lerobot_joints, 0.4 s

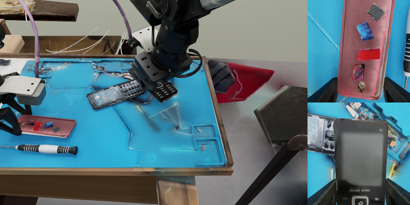R joints 42 113 77 -34 2 2, 328 -17 63, 27 21 -94, 64 -77 2, 53. L joints 1 97 47 -47 17 88, 227 266 22, -11 -30 -95, -99 -7 14, 52. Camera -62 -29 429, 66 2 -75, 5 -100 2
{"right_j1.pos": 42.3, "right_j2.pos": 112.8, "right_j3.pos": 76.8, "right_j4.pos": -33.8, "right_j5.pos": 1.6, "right_j6.pos": 1.8, "right_grip.pos": 59, "left_j1.pos": 1.4, "left_j2.pos": 97.0, "left_j3.pos": 46.5, "left_j4.pos": -46.5, "left_j5.pos": 17.1, "left_j6.pos": 87.6, "left_grip.pos": 58}

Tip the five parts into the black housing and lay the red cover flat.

{"right_j1.pos": 33.7, "right_j2.pos": 107.1, "right_j3.pos": 70.3, "right_j4.pos": -33.2, "right_j5.pos": -11.2, "right_j6.pos": -28.1, "right_grip.pos": 51, "left_j1.pos": 1.0, "left_j2.pos": 96.4, "left_j3.pos": 45.3, "left_j4.pos": -39.3, "left_j5.pos": 20.2, "left_j6.pos": 85.8, "left_grip.pos": 51}
